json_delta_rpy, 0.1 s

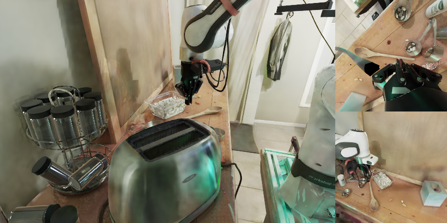R 413 -219 93, 2 -1 -100, 57 82 1, 9. Camera 262 518 405, 28 -86 -43, -95 -31 -2

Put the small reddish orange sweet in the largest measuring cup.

{"arm": {"position": {"x": 7.7, "y": 10.8, "z": 0.0}, "rotation": {"roll": 0.2, "pitch": -0.2, "yaw": -0.1}, "grip": 0.00}}
